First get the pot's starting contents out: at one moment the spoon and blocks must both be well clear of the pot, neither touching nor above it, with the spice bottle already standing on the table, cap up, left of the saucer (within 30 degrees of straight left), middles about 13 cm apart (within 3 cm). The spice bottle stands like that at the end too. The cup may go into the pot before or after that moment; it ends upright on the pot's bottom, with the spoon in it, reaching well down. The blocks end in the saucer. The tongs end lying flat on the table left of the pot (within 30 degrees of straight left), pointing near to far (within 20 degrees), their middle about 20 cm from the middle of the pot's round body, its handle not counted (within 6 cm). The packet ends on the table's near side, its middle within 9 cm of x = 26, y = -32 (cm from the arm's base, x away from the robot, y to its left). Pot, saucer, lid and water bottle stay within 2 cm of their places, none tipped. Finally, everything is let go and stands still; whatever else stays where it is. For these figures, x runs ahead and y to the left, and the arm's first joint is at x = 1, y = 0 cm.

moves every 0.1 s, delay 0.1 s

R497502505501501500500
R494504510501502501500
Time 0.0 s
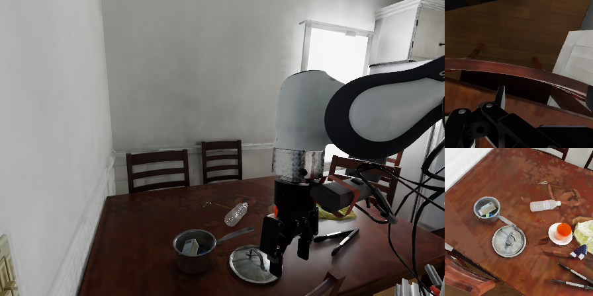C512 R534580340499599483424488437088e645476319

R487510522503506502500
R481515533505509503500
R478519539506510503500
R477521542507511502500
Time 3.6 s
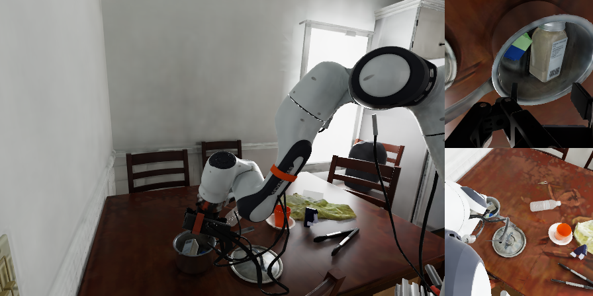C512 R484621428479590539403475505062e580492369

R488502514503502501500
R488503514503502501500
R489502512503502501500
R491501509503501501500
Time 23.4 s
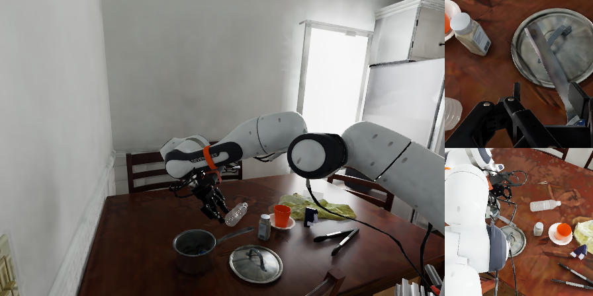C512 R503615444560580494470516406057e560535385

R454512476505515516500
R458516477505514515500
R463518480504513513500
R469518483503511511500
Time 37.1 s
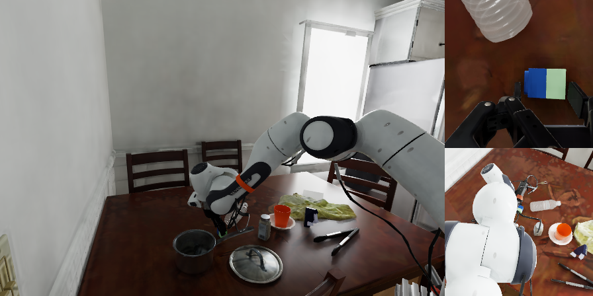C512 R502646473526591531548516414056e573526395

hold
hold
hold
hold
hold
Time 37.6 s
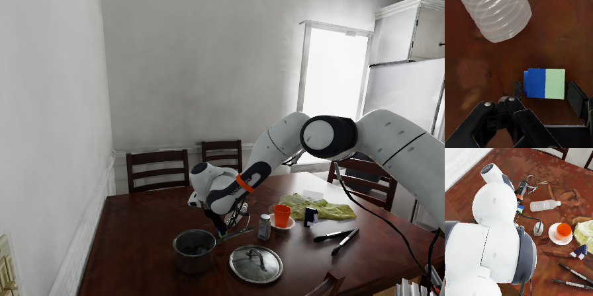C512 R502646473526591531548516414056e573526395

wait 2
R500495500
R500491500
R500480499
R500470498499499500500
R497464489497494499500
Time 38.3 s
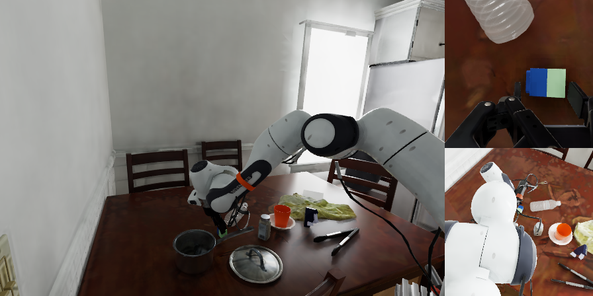C512 R502642474525591533548517414056e574523394

R494462480494489498500
R492464471492484498500
R490466465491481498500
R489471461489479498489
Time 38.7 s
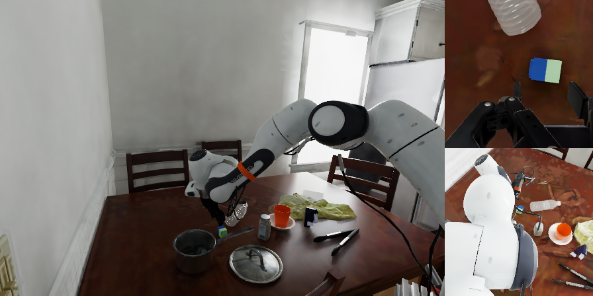C512 R497630467521592533563513424054e576515392

R489474459488478497489
R488479458488476497485
R487482457487475497492
R486486457487475497489
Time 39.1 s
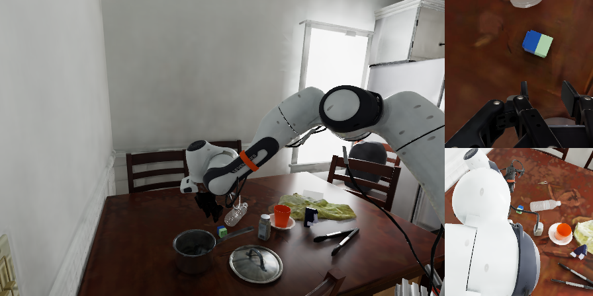C512 R491623456515594529581505442036e579509390

R485489458487475498494
R485492459487475498493
R485495460487475498500
R490497471490483498500
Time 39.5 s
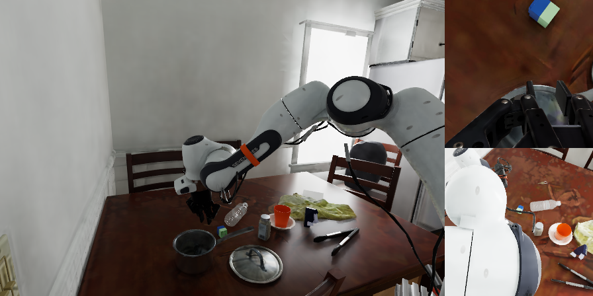C512 R486621445511596524593499463028e580506389

R491501474491485498500
R492504477491486499500
R492506478491487499500
R492506481491489500500e498504501
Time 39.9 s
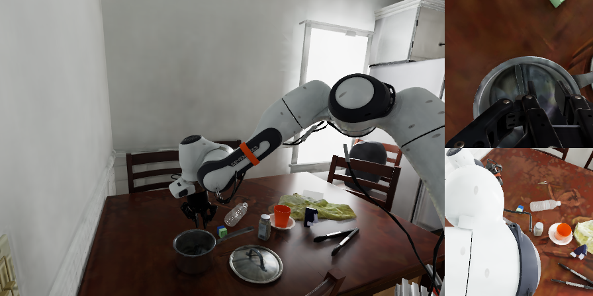C512 R484621438510597521598495479028e580506388

R492507484492492500500
R491507487493493500500
R490507488494494501500
R489507488494495501500
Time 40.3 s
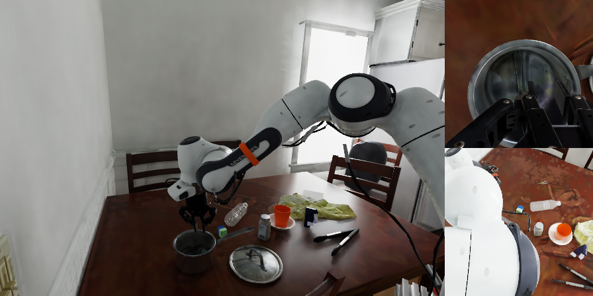C512 R483622434510598519599492489028e580506388

R489508489494495501500
R488508489494495501500
R489508491494497501500
R490507493494498502500
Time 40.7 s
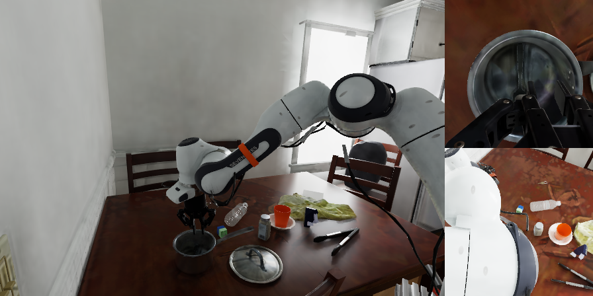C512 R482623432509598518599492494028e580506388

R491506495495500502500
R491505496495500502500
R491505497495501502500
R491505497495501502500
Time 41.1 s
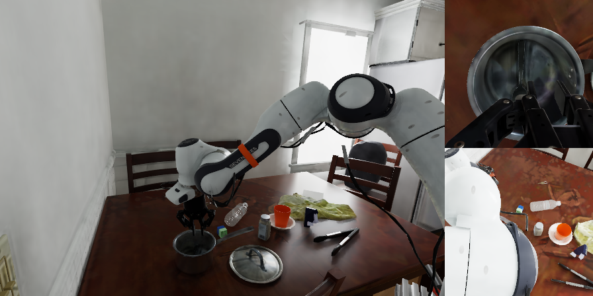C512 R482624432509598517600491495028e580507388

R491504498496501502500
R492503501497501502500
R494502502
R496501502
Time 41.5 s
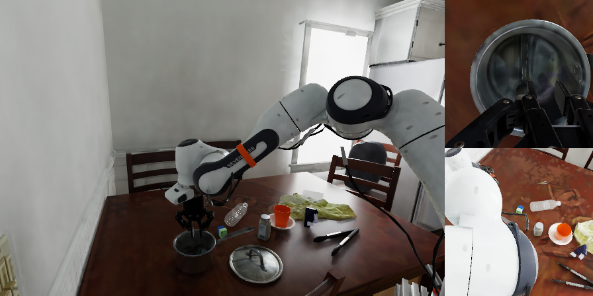C512 R480625431508599513600493494028e579508389

R498500501
hold
hold
R502499500
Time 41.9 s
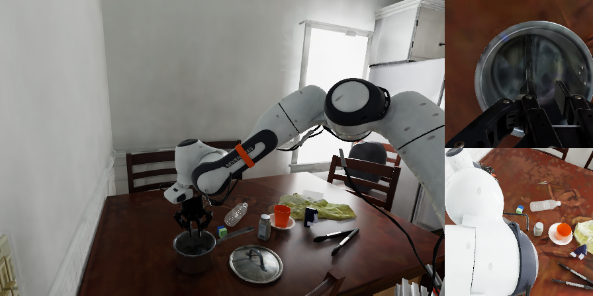C512 R480625431507599513600493494028e579509390

R502499500
R502499500
R502499500
R502499499
R502499499
R502499499
R502499499
R502499500
R502499500
R502499500
R502499500
R502499499
R502499499
R502499499
R499504503
R497508506501499501500
R494518511501499503500
R492529515501499505500
R491537516501499506500
R492541516501499506500
R493538512502499504500
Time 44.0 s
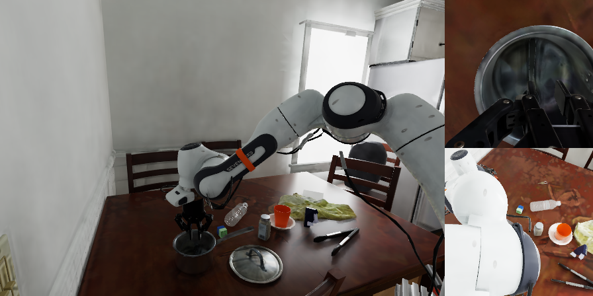C512 R479631434504599512600497494028e579512391

R493533509502499503500
R492529507502499502500
R491527507503499502500
R491527508503500502500
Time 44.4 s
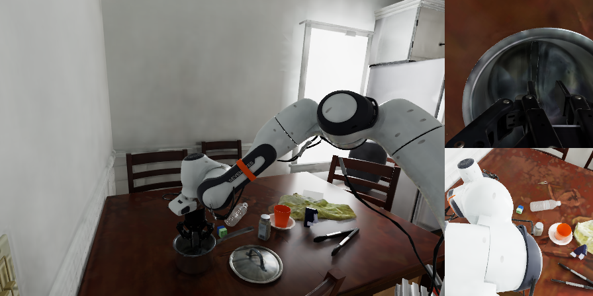C512 R480639434503599511600498495028e578516394

R491528508503500502500
R491526507503500502500
R490524507504501502500
R490519507504501502500
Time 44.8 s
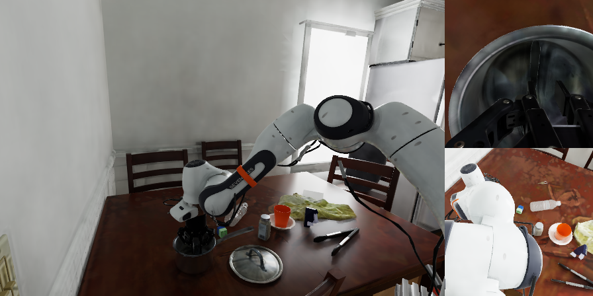C512 R481645433502599510600498496028e577518395

R490516507504501502500
R490512508504501501500
R490510508504501501500
R490509508504501501500
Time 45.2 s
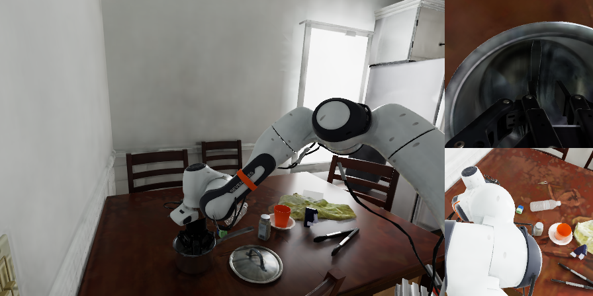C512 R481646433502599510600498496028e577519395

R490509508504501501500
R490509509504501501500
R490509509504502501500
R491508507503501502472
R493506504502501501472
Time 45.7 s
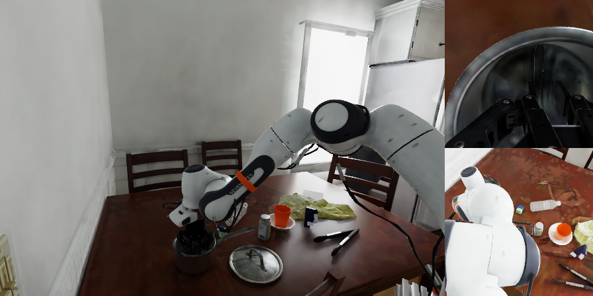C512 R479648435502599513600499496019e575521395

R496503502501501501476
R499500502500501501487
R500498501500500500493
R501498501500500500493
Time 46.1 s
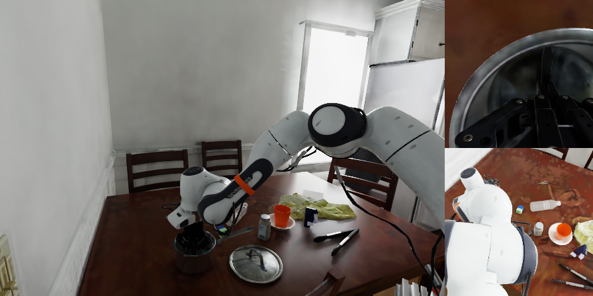C512 R478649435501599514600499495007e575522395

R502496501502500500493
R503494500504500500493
R505489500509500500493
R508484498514499499493
R510476497517499499493
